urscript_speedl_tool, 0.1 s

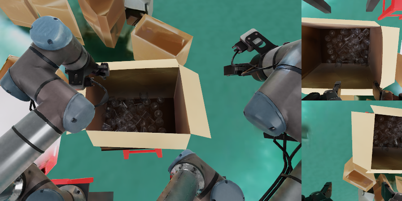R 286 537 343, -2 89 46, -100 0 -6, 87. L -202 638 382, 7 97 22, -100 7 -1, 59. Camera 1312, 0 91 41, 100 0 0

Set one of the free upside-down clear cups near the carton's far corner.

speedl(in_tool([0.000, 0.000, 0.000, 0.00, 0.00, 0.00]), a=5) # right
rq_move(0) # right
speedl(in_tool([-0.018, -0.139, 0.237, 0.14, 0.65, 0.08]), a=5) # left
rq_move(82) # left
